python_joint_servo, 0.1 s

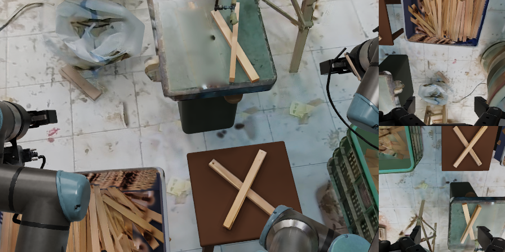R joints 52 -122 113 -103 -74 -33, 404 -359 381, 45 0 -89, 3 100 2, 83. L joints 73 -127 112 -102 -82 -15, 366 367 411, 47 0 -88, 0 100 0, 87. Camera -167 101 1347, 44 -7 -89, -16 -99 0
right.servo_j([0.904, -2.121, 1.970, -1.794, -1.289, -0.573])
right.gripper.move(0.083)
left.servo_j([1.273, -2.214, 1.955, -1.777, -1.438, -0.264])
left.gripper.move(0.087)

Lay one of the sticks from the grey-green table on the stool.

right.servo_j([1.167, -1.912, 2.002, -2.058, -1.429, -0.284])
right.gripper.move(0.072)
